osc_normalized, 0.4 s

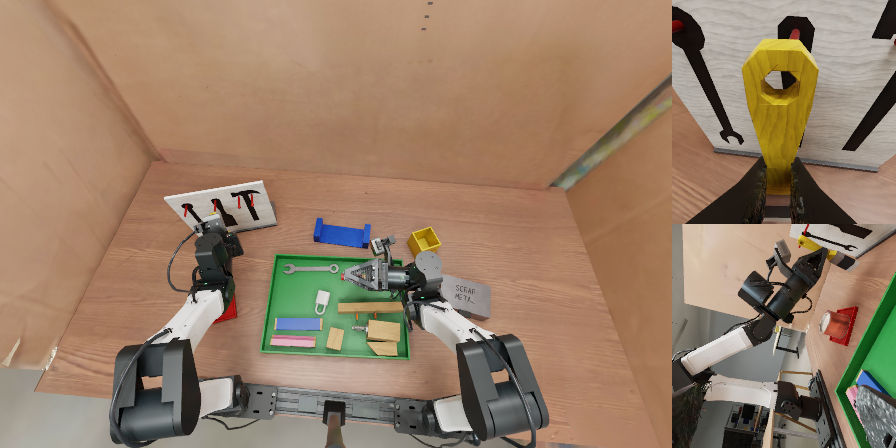R 291 -8 214, -3 100 -1, 25 0 -97, 96. L 413 363 147, 84 36 -42, 39 -92 -1, 16. Camera 62 10 881, 48 3 -87, 8 -100 1

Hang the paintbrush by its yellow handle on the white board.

[0.000, 0.000, 0.000, 0.000, 0.000, 0.000, -1.00, 0.002, 0.001, 0.002, 0.000, 0.000, 0.000, 1.00]
